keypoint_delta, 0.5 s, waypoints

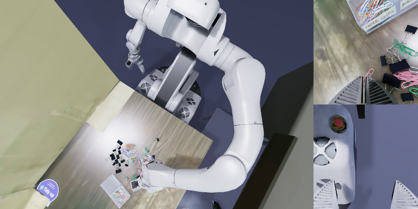R -164 1280 540, -5 100 -8, -84 0 55, 119. L -51 1022 -303, -9 88 -47, -33 42 85, 5. Base. Camera 1047, 0 98 18, 100 0 0

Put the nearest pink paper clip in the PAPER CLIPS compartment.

R500500500 L522489465471513587453524565 B500500500
